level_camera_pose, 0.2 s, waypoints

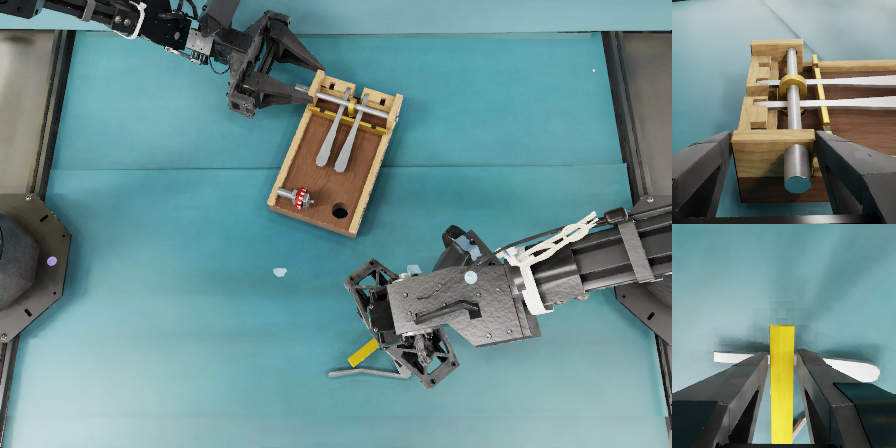R 71 653 52, 3 100 -1, 61 -2 -79, 12. L -38 633 400, 94 14 -33, -33 0 -94, 45. Camera 685, 0 96 28, 100 0 0
R518663263503600499561498421012 L491658350594514467467500406045

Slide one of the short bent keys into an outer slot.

R502662270499600495560497420000 L491658350594514469468500405000
